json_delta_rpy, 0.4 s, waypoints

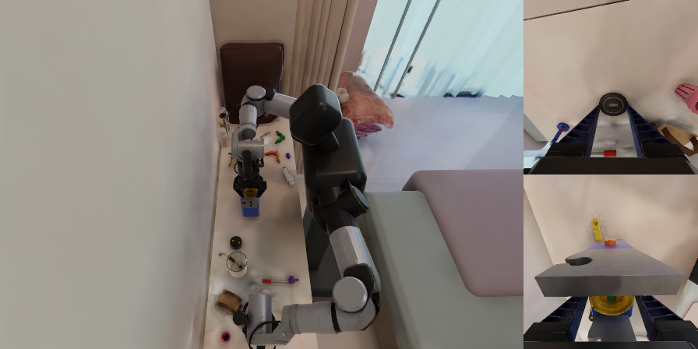R 289 -17 85, 0 -1 -100, -100 -1 0, 76. L 237 503 12, 0 0 -100, 100 -5 0, 54. Camera 231 654 1118, 1 -61 -79, -100 -1 0

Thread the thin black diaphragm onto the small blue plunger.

{"right": {"position": {"x": -2.1, "y": 0.8, "z": -1.0}, "rotation": {"roll": 0.1, "pitch": 0.3, "yaw": 0.0}, "grip": 0.34}, "left": {"position": {"x": -0.2, "y": 1.2, "z": 0.0}, "rotation": {"roll": 0.4, "pitch": 0.1, "yaw": 0.0}, "grip": 0.12}}
